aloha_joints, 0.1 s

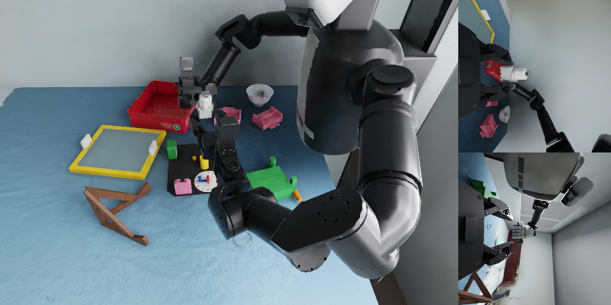R joints -75 -39 119 -74 -109 -55 88, 396 -48 222, -32 90 30, 95 29 12, 61. L joints 97 110 60 -120 59 -39 -13, 377 21 252, 26 -96 12, -96 -28 -9, 46. Camera 315 703 724, -1 -73 -68, -100 1 0
[1.689, 1.915, 1.051, -2.093, 1.038, -0.675, -0.228, 0.50, -1.316, -0.686, 2.069, -1.292, -1.909, -0.959, 1.530, 0.66]

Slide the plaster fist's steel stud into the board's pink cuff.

[1.689, 1.915, 1.051, -2.093, 1.038, -0.675, -0.228, 0.00, -1.297, -0.681, 2.069, -1.294, -1.924, -0.955, 1.517, 0.66]
